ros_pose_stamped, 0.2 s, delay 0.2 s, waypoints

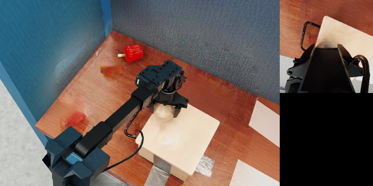R 350 -13 134, -2 0 -100, 42 -91 -1, 48. Camera 4 -193 879, 40 30 -87, 59 -81 0
pose: {position: {x: 0.3498, y: -0.0127, z: 0.1345}, orientation: {x: -0.977, y: -0.214, z: 0.008, w: 0.004}}
gripper: {position: 0.0476}

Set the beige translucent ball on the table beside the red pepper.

pose: {position: {x: 0.3521, y: -0.0129, z: 0.1482}, orientation: {x: -0.977, y: -0.212, z: -0.003, w: 0.004}}
gripper: {position: 0.0401}
